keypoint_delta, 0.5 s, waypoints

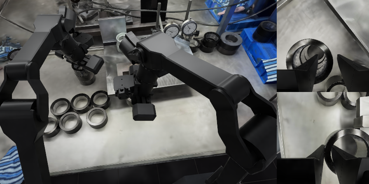R -11 508 281, -22 97 -5, -10 3 99, 10. L -209 533 463, 15 96 23, 87 -2 -50, 34. Camera 632, -1 84 54, 100 1 0

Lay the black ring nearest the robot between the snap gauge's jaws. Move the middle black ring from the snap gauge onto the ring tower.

R496505530497500510499500490 L500488501504499496496501500
